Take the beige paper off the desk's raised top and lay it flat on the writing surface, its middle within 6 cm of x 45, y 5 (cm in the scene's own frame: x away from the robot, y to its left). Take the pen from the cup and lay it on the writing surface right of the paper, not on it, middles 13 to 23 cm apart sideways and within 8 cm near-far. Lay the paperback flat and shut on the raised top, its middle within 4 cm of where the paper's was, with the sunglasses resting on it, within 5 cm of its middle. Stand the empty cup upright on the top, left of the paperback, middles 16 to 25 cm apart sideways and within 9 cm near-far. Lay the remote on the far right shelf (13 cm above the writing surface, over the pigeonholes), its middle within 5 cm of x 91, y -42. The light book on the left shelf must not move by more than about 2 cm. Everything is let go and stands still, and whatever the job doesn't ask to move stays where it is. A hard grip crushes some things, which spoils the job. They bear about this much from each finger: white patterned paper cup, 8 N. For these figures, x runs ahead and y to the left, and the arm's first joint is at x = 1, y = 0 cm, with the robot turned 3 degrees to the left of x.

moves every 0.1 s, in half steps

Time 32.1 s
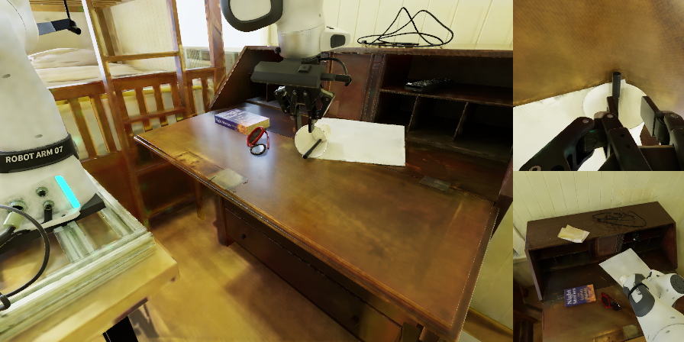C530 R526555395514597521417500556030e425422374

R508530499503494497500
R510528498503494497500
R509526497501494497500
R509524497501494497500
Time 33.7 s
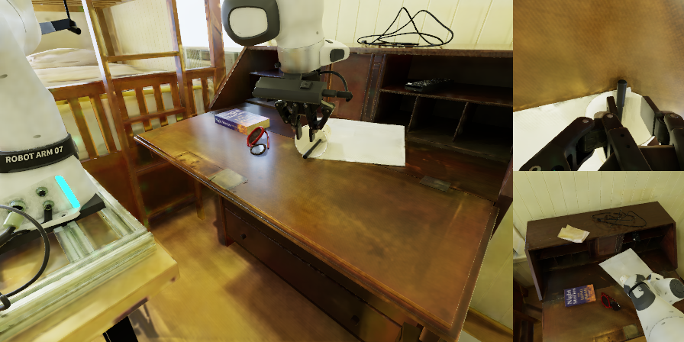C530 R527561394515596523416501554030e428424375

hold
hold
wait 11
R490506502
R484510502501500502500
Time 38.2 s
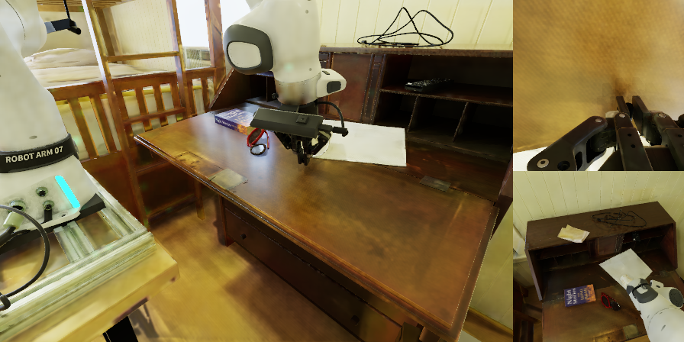C530 R525574387516596522416501554013e436429375

R430468443
R436468453
R441470462
R447470471
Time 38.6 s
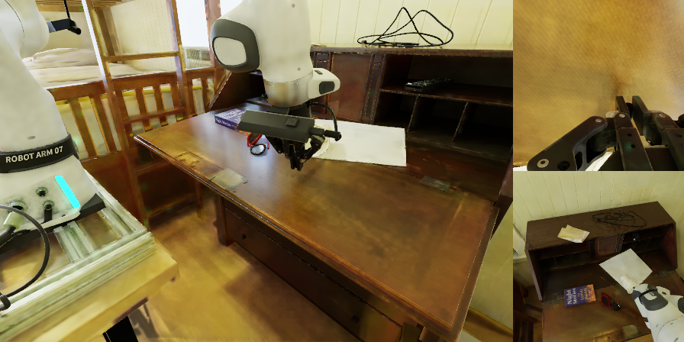C530 R520572378516596522416501554013e432426372

R451472478
R455474483
R460476485
R462476489
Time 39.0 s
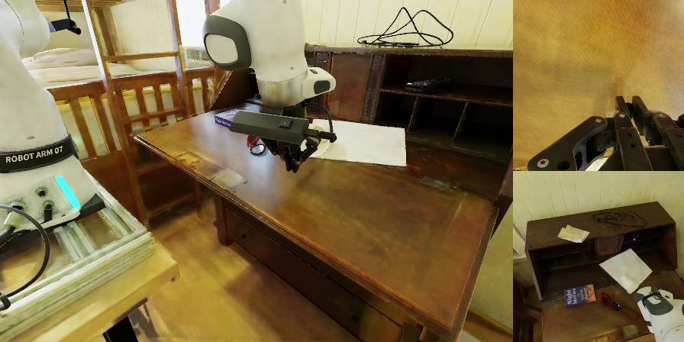C530 R517572375516596521416502554013e430425371

R464478488
R464476490
R465478492
R469478497
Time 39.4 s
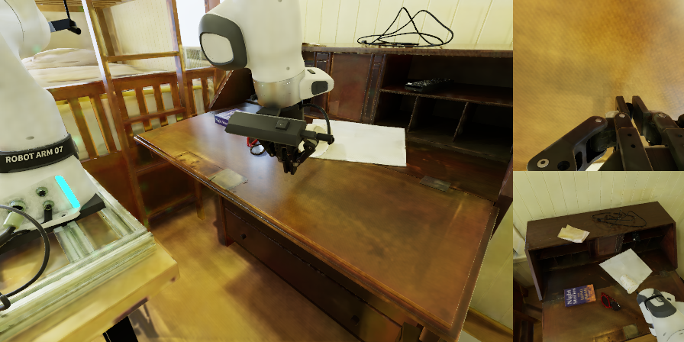C530 R515571372515596521416501554013e429424370

R473478502
R474478505
R474480505
R478480504
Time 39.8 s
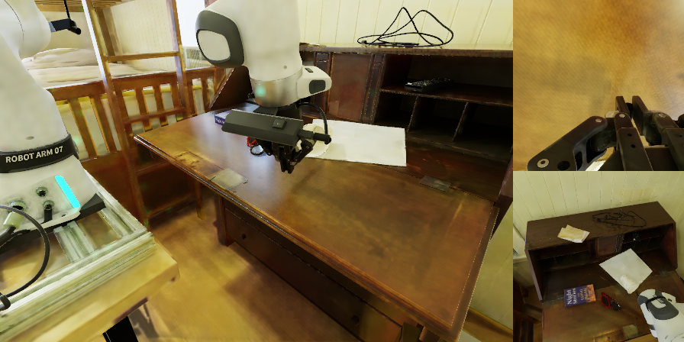C530 R513570372515596523416500554013e428423369

R484486504
R492492503
hold
hold
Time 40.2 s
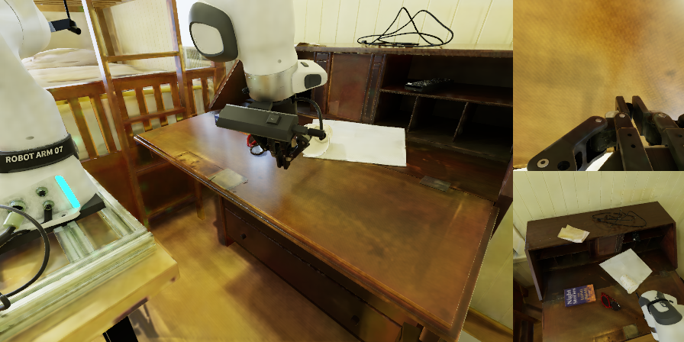C530 R512568373515596524416499554012e425422368

R503506501
R504506500
R504506500
R504506499
R504506499
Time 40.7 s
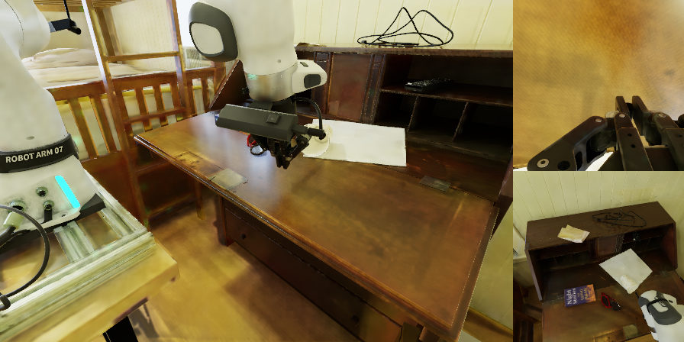C530 R511568373514596524416499554012e425422369

R505506496
R505506496
R506506498
R506504498
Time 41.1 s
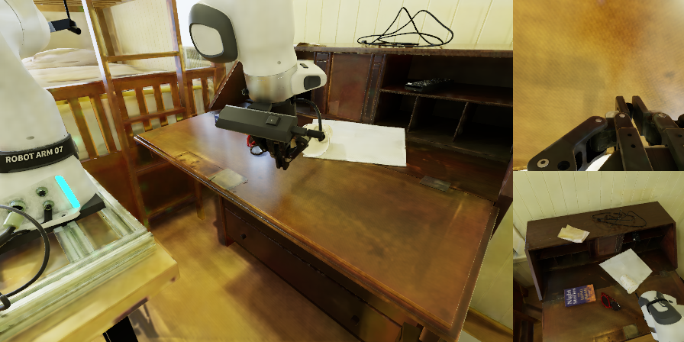C530 R511568373514596524416499554012e425422369

R506502500
R506500500
R506500500
R504500499
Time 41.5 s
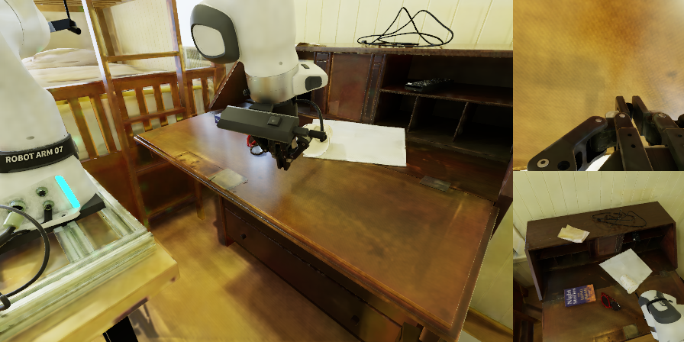C530 R512569373514596524416499554012e426422369

hold
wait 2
R480494510497484499490
R460490519496470500490
R443486530496456500490
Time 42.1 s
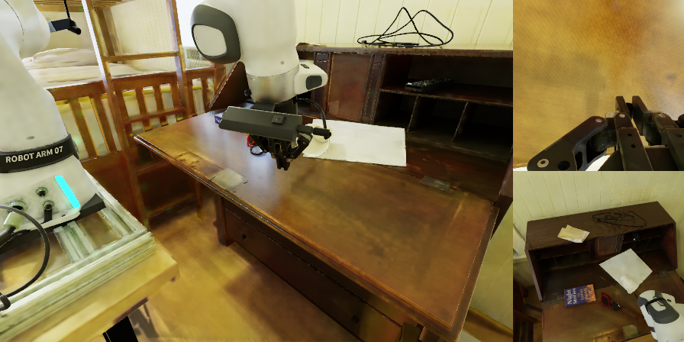C530 R512569373513596523413500549012e426422369

R427480538496450501490
R416474544499446503490
R410472546501446502490
R406478552501446502490
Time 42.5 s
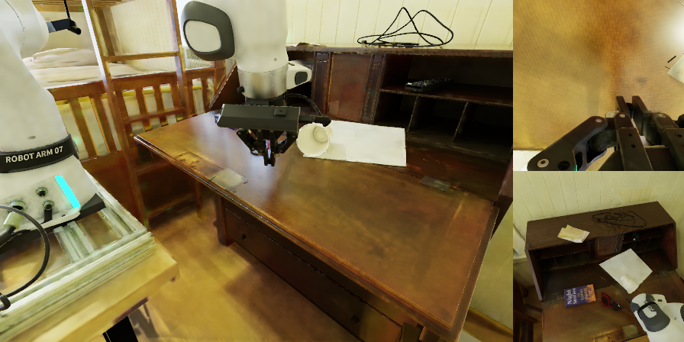C530 R503569379506597522403500522012e422420369

R401488556501444502490
R405500559501448502490
R413506554501454502490
R429506544501464502490
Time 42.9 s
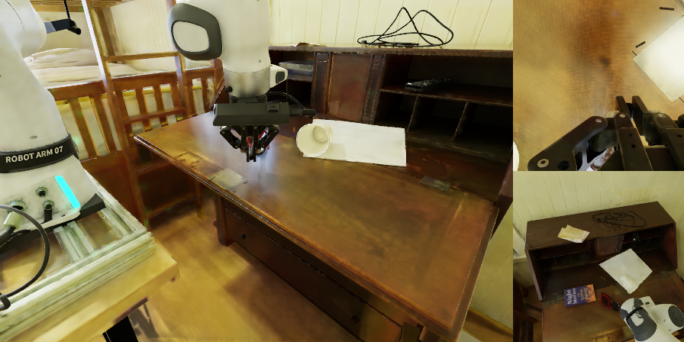C530 R492571387499598522400499498012e418419371

R443510532500472500490
R456510520500480500490
R465512515501484497490
R474510510501488497490
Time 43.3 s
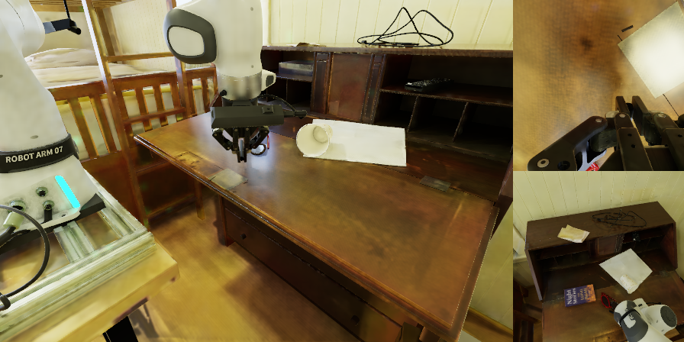C530 R487573391495598522401498487012e418419372

R481514505501494497490
R486516503
R490520502
R490522502
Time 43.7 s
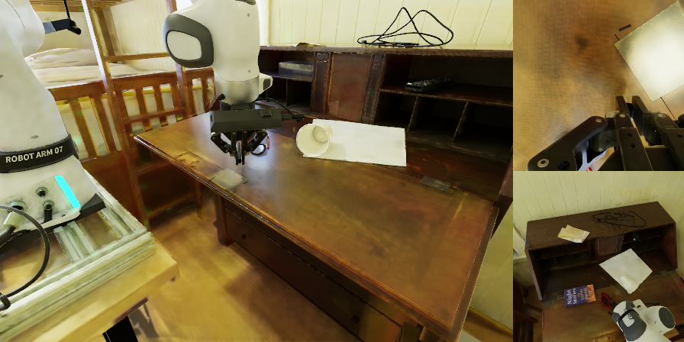C530 R485575391495598522401498485012e419420372

R492522503
R494516502
R497510503
R498504505
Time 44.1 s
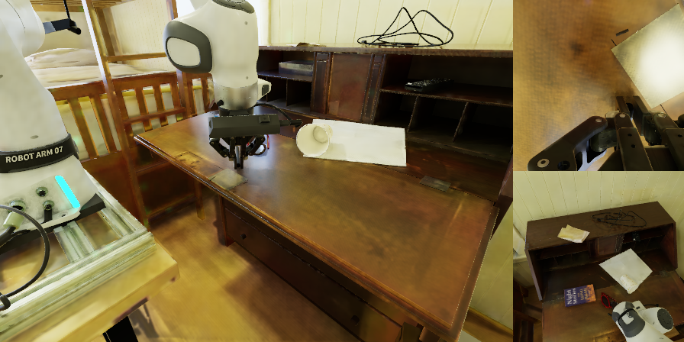C530 R484577391495598521401498485012e421420373

R500500506
R500498506
R500498506
R500498504
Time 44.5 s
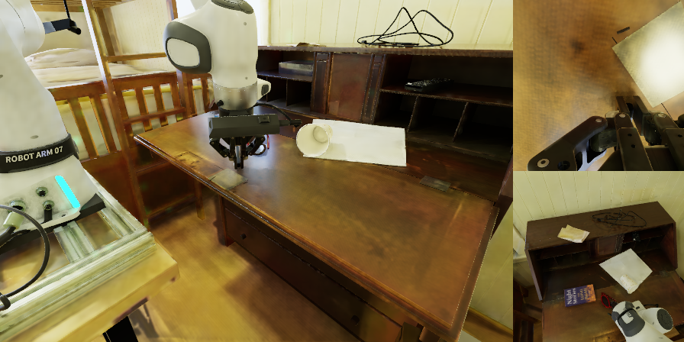C530 R485577391496598522401499485012e421421373

hold
hold
hold
hold
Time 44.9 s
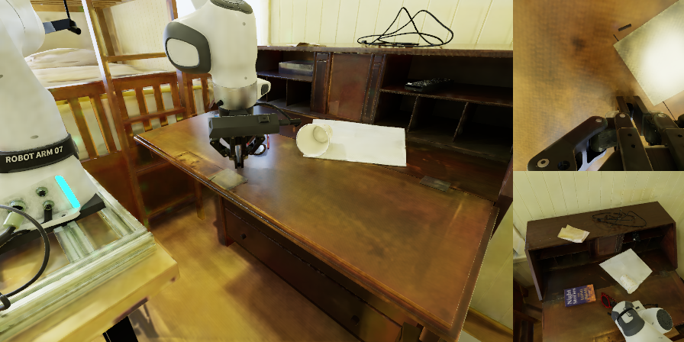C530 R485577392496597522401499485012e421421373

hold
hold
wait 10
R500498500500498500518
R500498500500498500518
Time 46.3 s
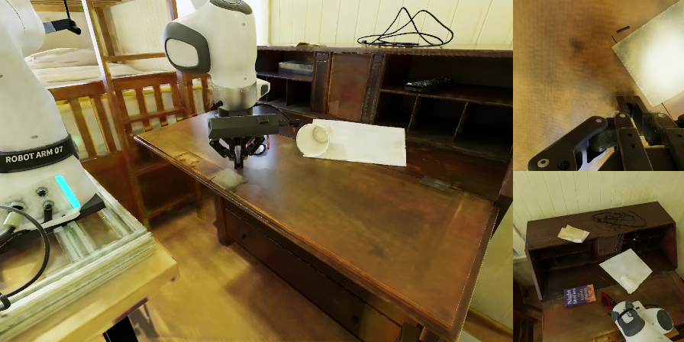C530 R485578391496597522401499485016e421420373

R500498500500498500518
R500498500500500500510
hold
hold
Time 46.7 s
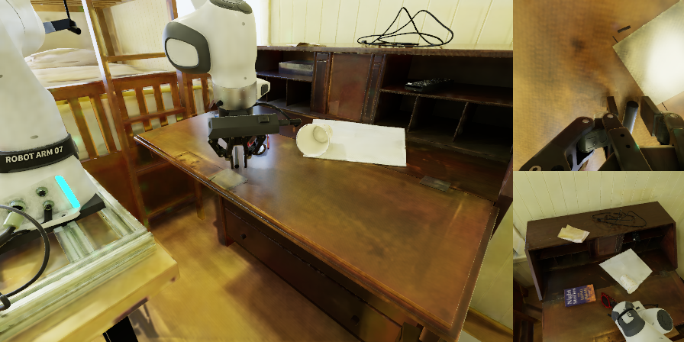C530 R485577392496597522401500485030e421420373

hold
hold
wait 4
R500490500
R500478500
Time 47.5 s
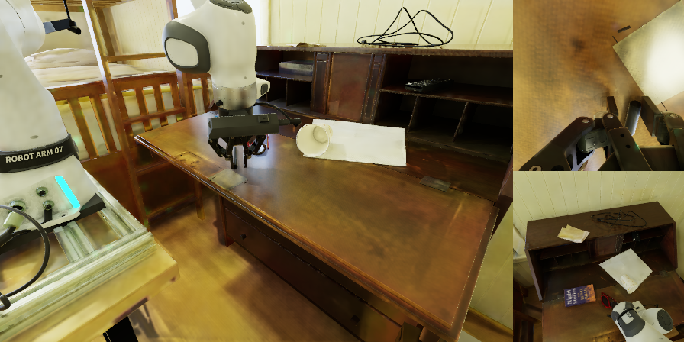C530 R485577391496597522401500485030e421420373

R500456500
R496436501
R527414516503514501540
R557398526503526501540
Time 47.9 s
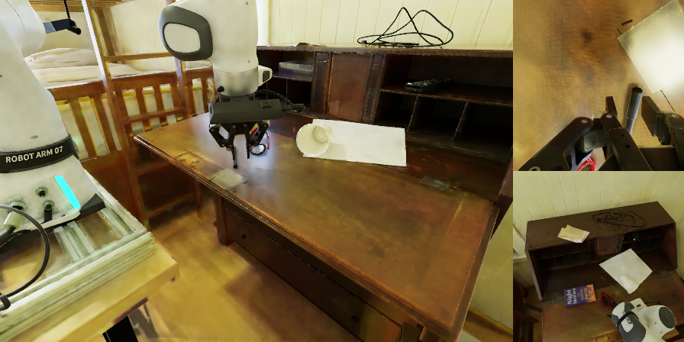C530 R487569392498598521401501486036e414418371

R584396537505534502540
R604402545505538502540
R605424542506538504538
R602448539504536505529
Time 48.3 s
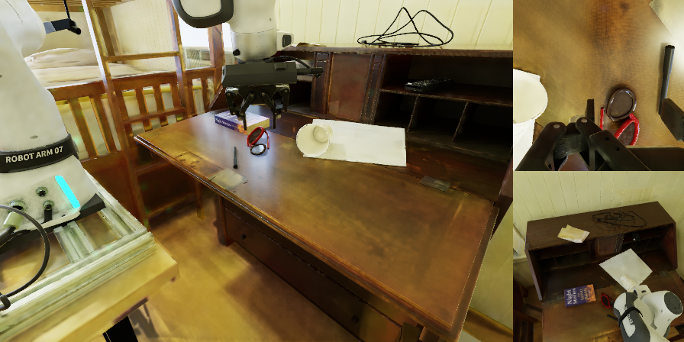C530 R501554398504597523400503504072e409416369

R587468534503532508520
R589488533501530508511
R592500536501532508500
R590510537501530508500
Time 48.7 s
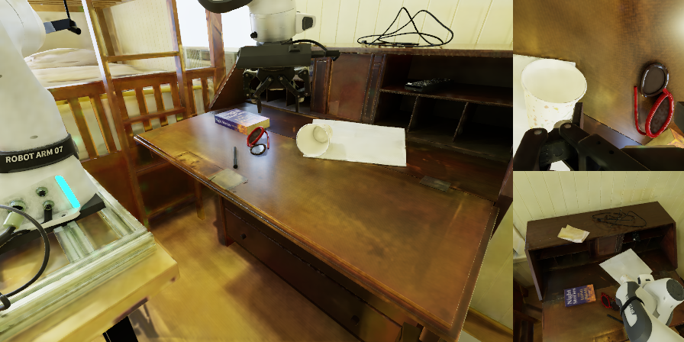C530 R512547402509597524402504520087e412417370

R594522542501530508500
R597530547501530508500
R595534548501528508500
R575534541500520506500
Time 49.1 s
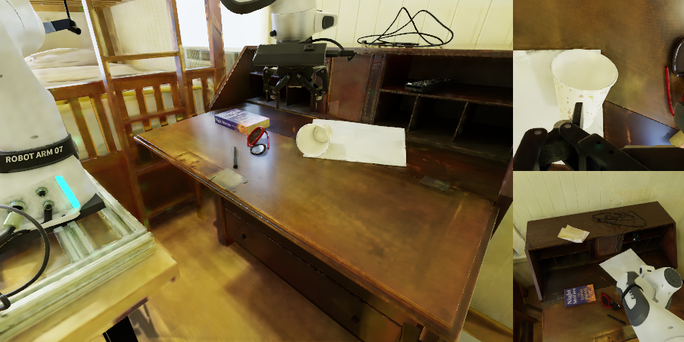C530 R524548406511596524406502534087e420420373

R566538535500518506500
R559538532500516504500
R556536530500516504500
R553536529499514503500
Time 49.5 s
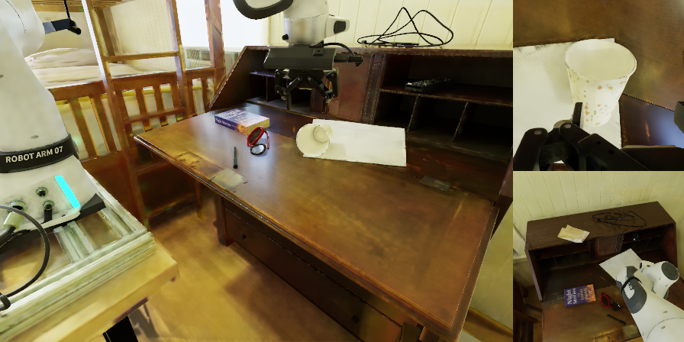C530 R530549409511596524409501541087e426423375

R548536527499512503500
R543534523499510503500
R539534520498510501500
R537532518498510501500
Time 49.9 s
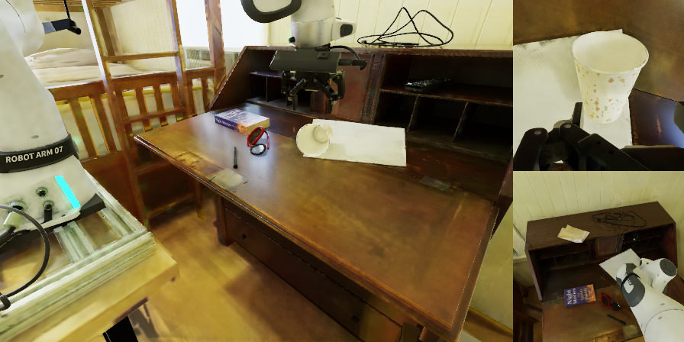C530 R534551410512596524411500545087e429425376

R535532519498508501500
R535532519498508501500
R530530519498506501500
R525530516
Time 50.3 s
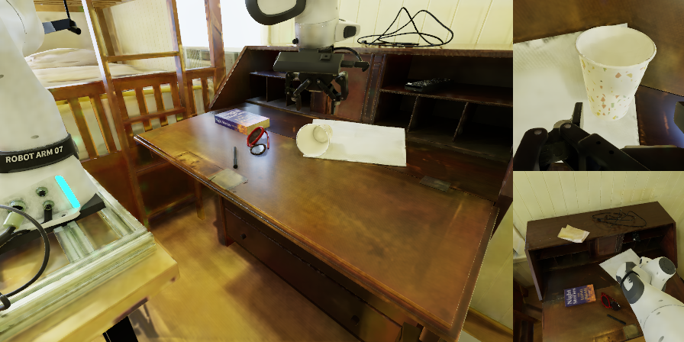C530 R536551411512596524412499548087e431426377

R520528514
R518528513
R517526511
R515526512
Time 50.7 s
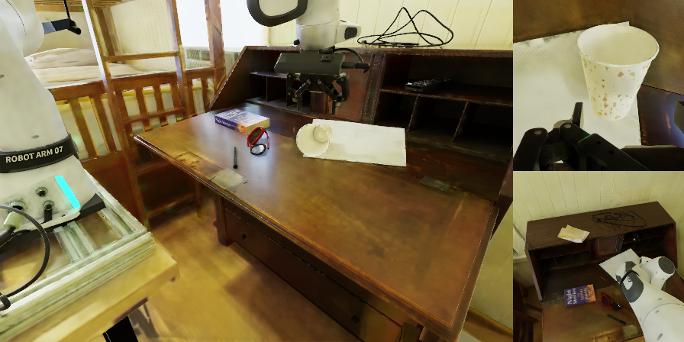C530 R537552412513596524412499548087e432427377

R514524510
R512518508
R508510504
hold
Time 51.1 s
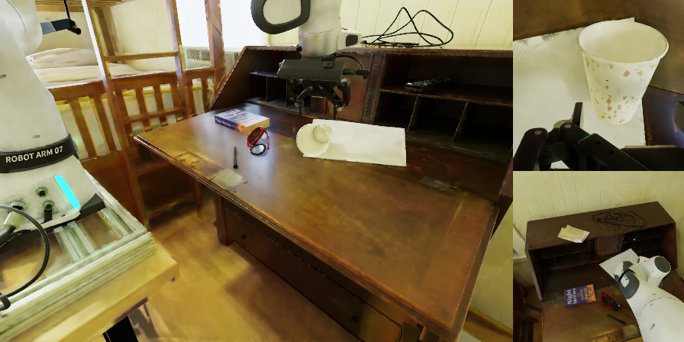C530 R539556413512597523413500549087e434429379

R499496498
R497492497
R495494498
R494494500
R494496500
R494496500
R494496500
R494496500
R494496500
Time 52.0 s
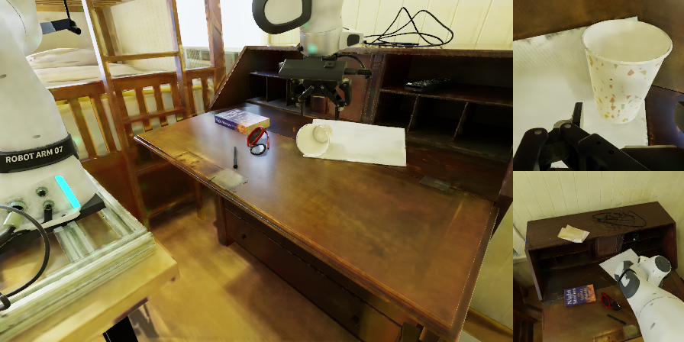C530 R540555413513597523413500549087e435429379

R493496498
R491498499
R491500499
R493500498
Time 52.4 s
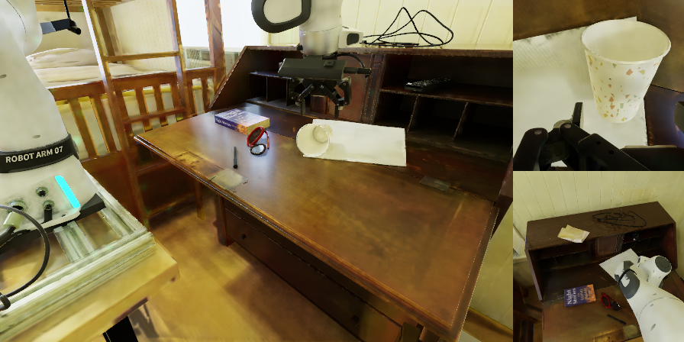C530 R539555413513597523413500549087e434428379

R496500500
hold
hold
hold
R500530500
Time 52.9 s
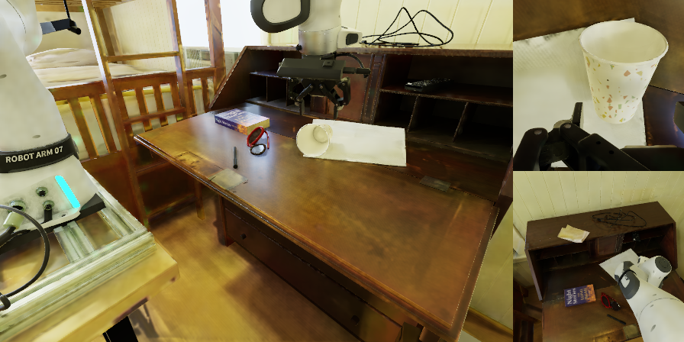C530 R539555413513597523413500549087e434428379

R500560500
R504574499
R512588498
R518594497
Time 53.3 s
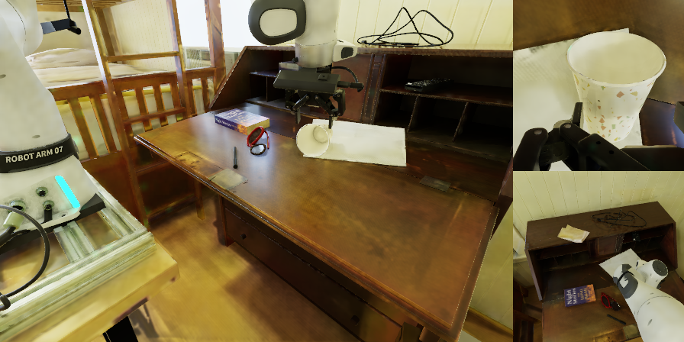C530 R536563413511597523413498549087e437430380

R521580499
R523564500
R526540501500502496492
R529524502500502496492
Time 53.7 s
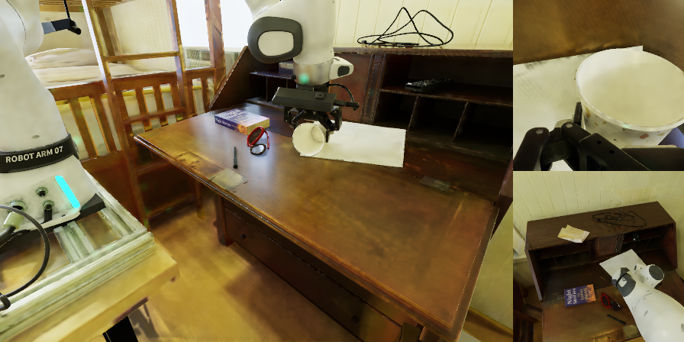C530 R535571413510597522413498549082e441434381

R529514502502500495493
R529510502
R527512503
R526512501
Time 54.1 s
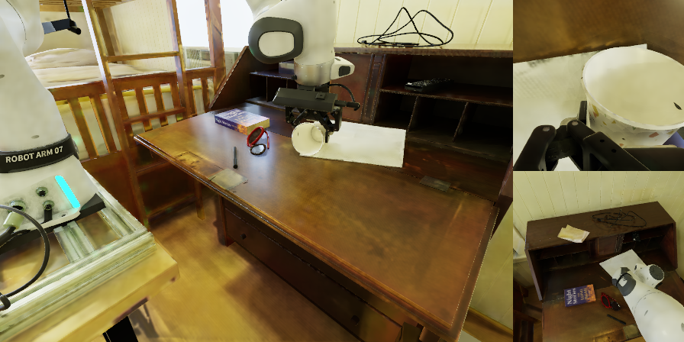C530 R536570413511597523413498549079e441434381

R524514502
R517512500
R511510500
R504504500
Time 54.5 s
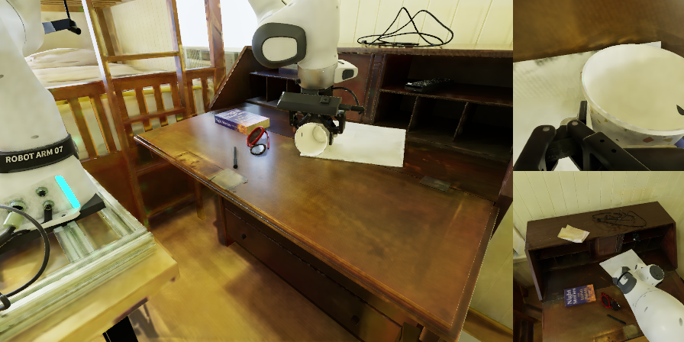C530 R539572413512597523413499549079e443436381

R494498489
R483492478
R477490468
R470488460
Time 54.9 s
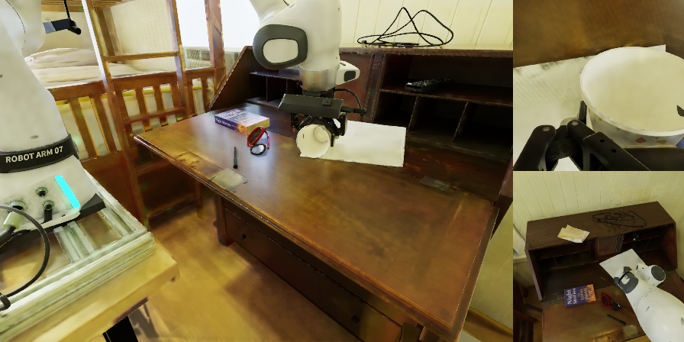C530 R540573411513596523413500549079e444436380

R466488466
R464484473
R464476479486500507500
R467468485474500516500
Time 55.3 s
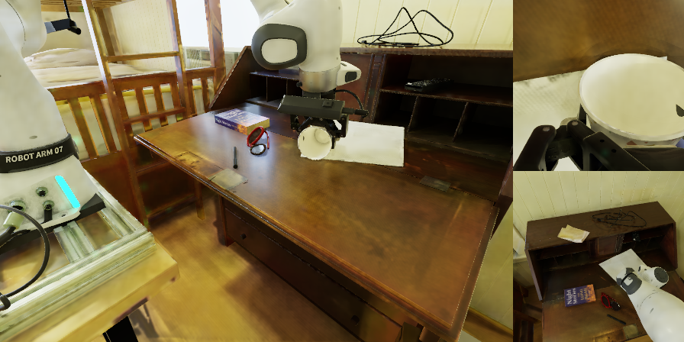C530 R539573407512597521413500549079e443435380

R466460489463500522500
R471452496460502525500
R477448496458504526500
R481448490456506525500
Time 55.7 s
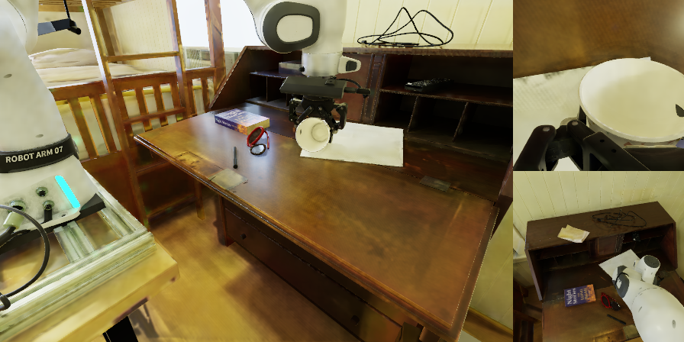C530 R536568408501600505412499547079e441435385

R485452482451500524500
R490456480448496526500
R496464478445490525500
R501468478444486523500
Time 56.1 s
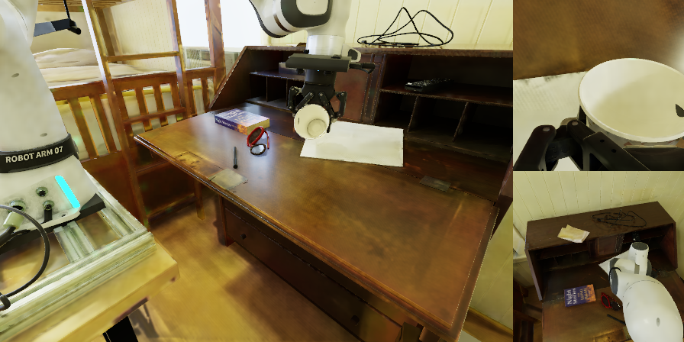C530 R534562407489598484409497542079e441437390

R505468479443484519500
R507466478442482517500
R507464478443480513500
R509460479442476511500
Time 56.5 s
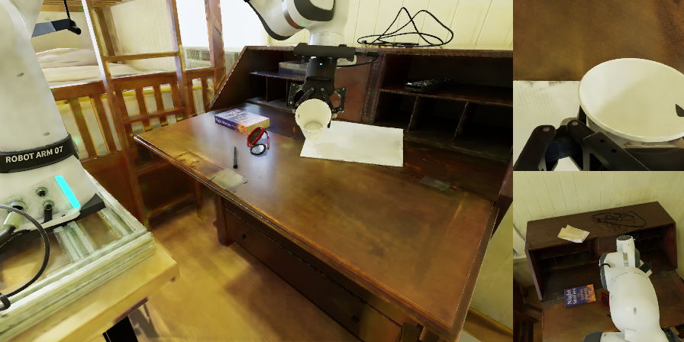C530 R534559407483590460405496531079e444444397

R509458478443474508500
R509454479445472506500
R509454479448468502500
R509450479449466502500
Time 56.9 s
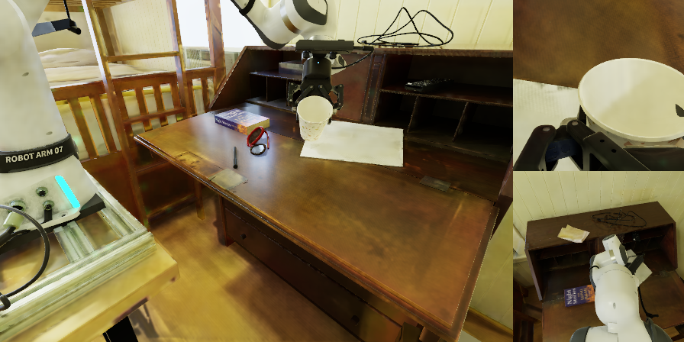C530 R534557407488579439401497516079e444449403

R507448478451464499500
R507446478451462499500
R505446479454460496500
R502448478455458493500
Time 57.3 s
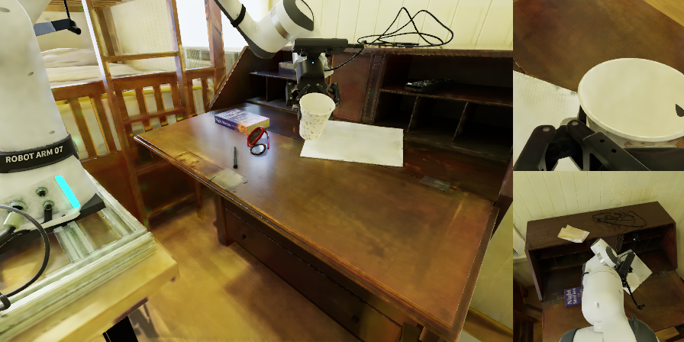C530 R536554407502565424400498495079e442451409

R497448475458458490500
R496450478462456489500
R497452480467454487500
R495450481471452485500
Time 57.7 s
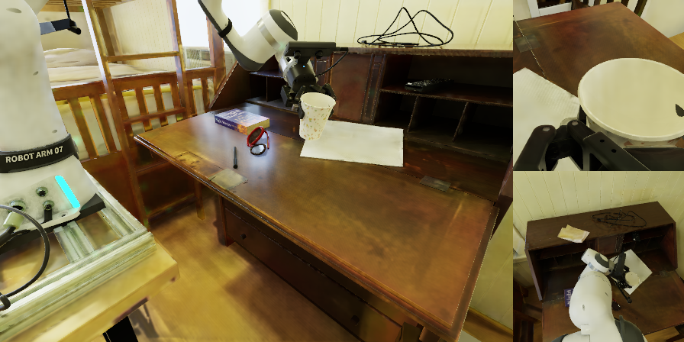C530 R537552406522550416404496473079e437450412

R490448480475452484500
R489446481479450482500
R484452480488464485500
R480458482496480489500
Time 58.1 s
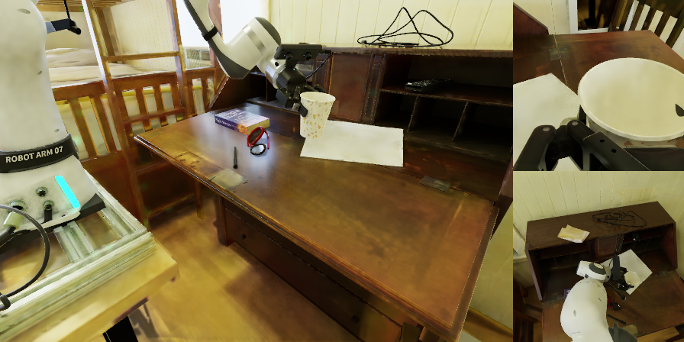C530 R538549406542540418412495453079e432446413

R483462483500490489500
R490462485502496489500
R494464485502496489500
R495466487500498489500
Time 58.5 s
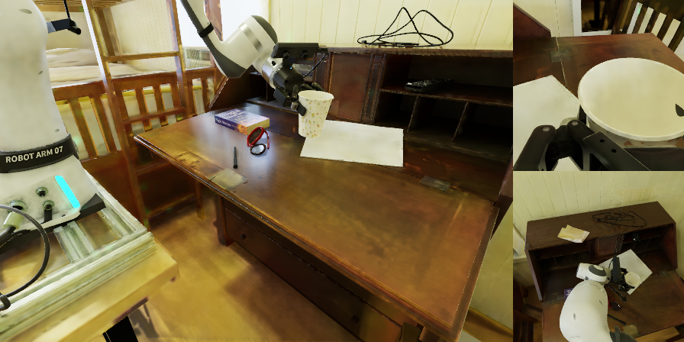C530 R537548405544539419413497451079e430443411

R492472490501498491500
R491480493
R492490496
R497498497
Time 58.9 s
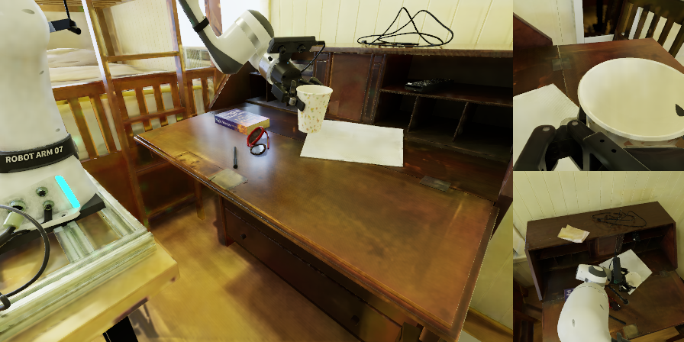C530 R536544404546538420413500450079e428440410

hold
R504504500
R507504502
R505502502
R505502502
R505502502
R505502502
R505502502
R505502502
R505502502
R505502502
